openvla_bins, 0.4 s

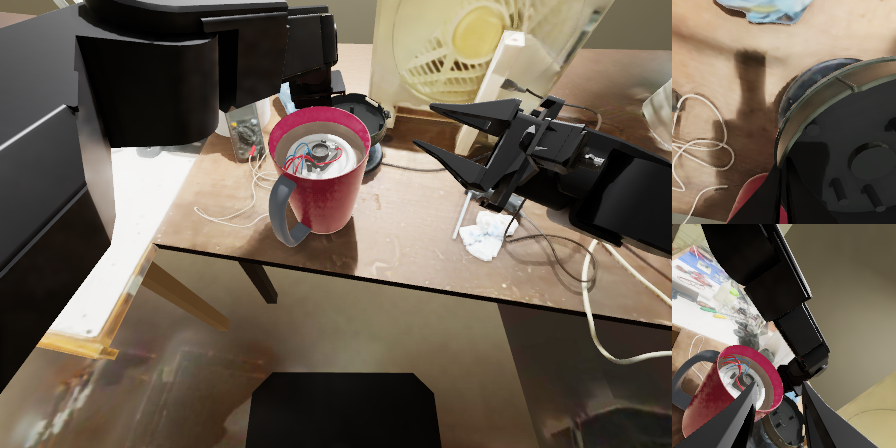R 98 -97 302, -85 -45 26, 40 -89 -22, 34. L -36 -218 634, 1 52 86, 99 -15 8, 3. Base. Camera 534, 0 -51 -86

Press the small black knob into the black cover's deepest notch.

128 128 128 128 128 128 88 127 136 137 128 128 128 0 128 128 128
